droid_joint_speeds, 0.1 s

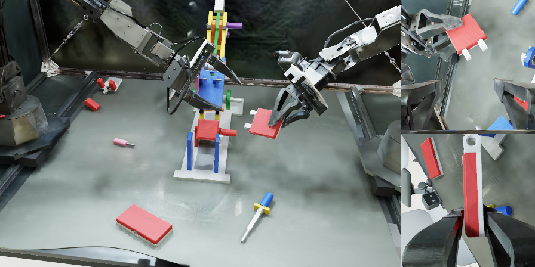R joints -7 -27 59 59 26 -1, -51 -154 151, -32 68 -66, 46 -50 -73, 14. L joints 4 5 30 62 -7 18, 17 -50 176, -7 -85 -52, -24 52 -82, 66. Camera -745 -87 587, 82 11 -56, 13 -99 0

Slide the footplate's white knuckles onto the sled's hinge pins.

[-0.01, 0.00, 0.00, 0.00, 0.00, -0.01, 1.00, -0.61, 0.43, -0.88, -0.45, 1.41, -0.68, 0.00]
